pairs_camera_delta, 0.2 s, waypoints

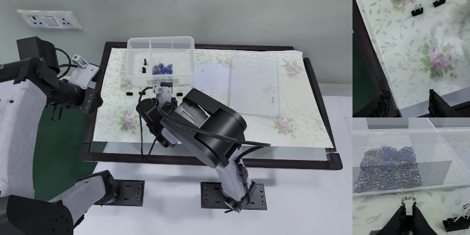R -37 -99 724, 12 -74 67, 99 10 -7, 9. L -251 -51 560, 13 5 99, 93 34 -14, 39. Camera 662, 0 -38 -93

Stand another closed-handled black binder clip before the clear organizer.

R: position x=-2 y=+3 z=+1 rotation rx=+2.0 ry=-1.5 rz=+1.0 grip=-4 | L: position x=+0 y=+0 z=+0 grip=+1
